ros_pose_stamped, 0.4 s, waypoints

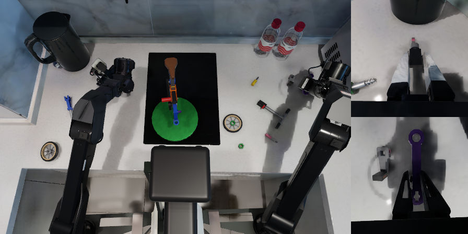R 485 -570 50, 50 -19 -85, -46 -88 -8, 11. L 582 299 46, 53 70 -47, 80 -60 1, 15. Camera 74 -20 929, 32 0 -95, -4 -100 -1
right_pose: {position: {x: 0.4849, y: -0.5702, z: 0.0498}, orientation: {x: 0.930, y: -0.241, z: 0.274, w: 0.028}}
right_gripper: {position: 0.0112}
left_pose: {position: {x: 0.5824, y: 0.2986, z: 0.0460}, orientation: {x: -0.766, y: -0.386, z: -0.461, w: 0.226}}
left_gripper: {position: 0.0152}

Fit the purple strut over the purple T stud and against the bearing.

right_pose: {position: {x: 0.5206, y: -0.4282, z: 0.0822}, orientation: {x: 0.886, y: -0.350, z: 0.252, w: -0.168}}
right_gripper: {position: 0.0000}
left_pose: {position: {x: 0.5826, y: 0.2989, z: 0.0460}, orientation: {x: -0.766, y: -0.387, z: -0.461, w: 0.226}}
left_gripper: {position: 0.0000}
